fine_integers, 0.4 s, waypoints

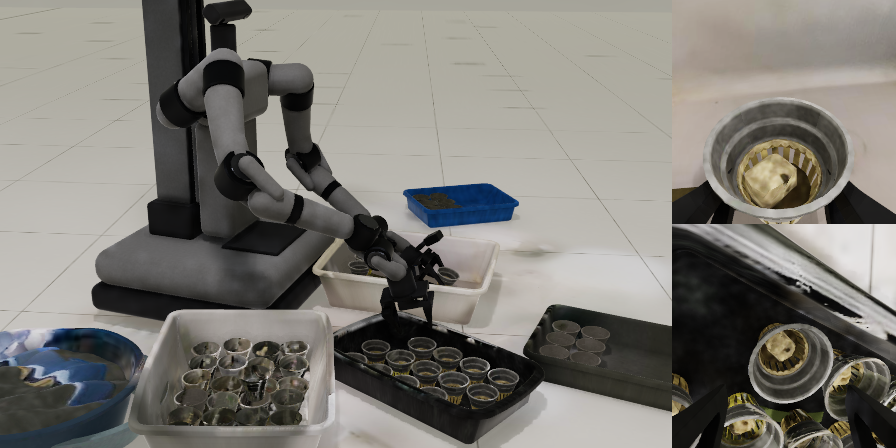R 512 -154 96, 26 13 -95, 95 14 28, 66. L 486 244 29, 86 -8 -50, -9 -100 1, 47. Camera 890 -1644 893, -33 88 -34, 94 35 0
51248,-15427,9624,19424,22820,4198,6640,48649,24425,2946,26760,-1105,15481,4689

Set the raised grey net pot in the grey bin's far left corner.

51455,-15728,9657,19048,22899,4229,6680,48804,24634,3154,26697,-1120,15760,299
